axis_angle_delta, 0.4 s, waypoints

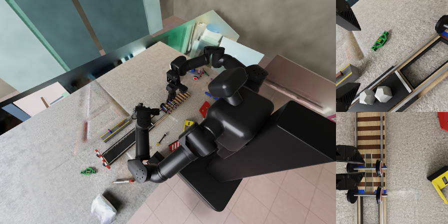R 425 -28 99, 0 0 -100, -1 100 0, 21. L 498 272 113, 58 -4 -82, -62 63 -47, 108. Camera -38 468 996, 38 -36 -85, -70 -71 -1

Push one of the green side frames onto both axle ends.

right position: 0.0 0.0 0.1; rotation: 0.25 -0.65 -0.71 0.1; gripper: 2.2
left position: 8.5 -6.2 -4.8; rotation: 0.86 0.00 -0.52 32.7
